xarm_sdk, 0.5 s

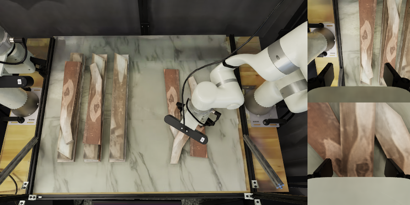R -83 -223 29, -1 0 -100, 53 84 -1, 88. L -1 350 299, 0 0 -100, 0 -100 0, 88. Camera -343 -59 954, 34 0 -94, -1 -100 -1
right.set_servo_cartesian([-83.3, -222.6, 28.7, -179.4, -0.6, 147.7])
right.set_gripper_position(846)
left.set_servo_cartesian([-1.2, 349.8, 299.4, -179.9, -0.2, 0.0])
left.set_gripper_position(840)

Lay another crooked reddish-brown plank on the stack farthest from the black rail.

right.set_servo_cartesian([-83.0, -224.9, 22.4, -178.9, -0.1, 147.7])
right.set_gripper_position(471)
left.set_servo_cartesian([-1.3, 349.9, 299.4, -180.0, -0.1, 0.0])
left.set_gripper_position(848)
